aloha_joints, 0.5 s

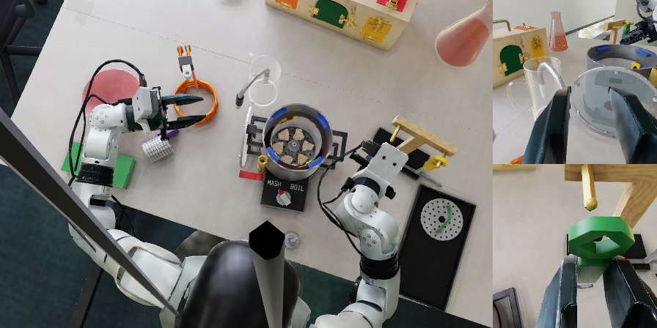R joints -37 -28 10 -23 82 58 -78, 357 -149 114, 83 -17 -53, -19 -98 1, 16. L joints -12 55 13 12 -50 5 -72, 295 207 160, 53 -85 0, -85 -53 0, 29. Camera 87 24 936, 18 7 -98, 38 -92 0
[-0.217, 0.958, 0.223, 0.215, -0.871, 0.080, -1.260, 0.35, -0.651, -0.486, 0.167, -0.397, 1.422, 1.004, -1.355, 0.19]

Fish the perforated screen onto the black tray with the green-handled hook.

[-0.217, 0.958, 0.223, 0.215, -0.871, 0.080, -1.260, 0.36, -0.660, -0.483, 0.178, -0.399, 1.419, 0.999, -1.357, 0.00]
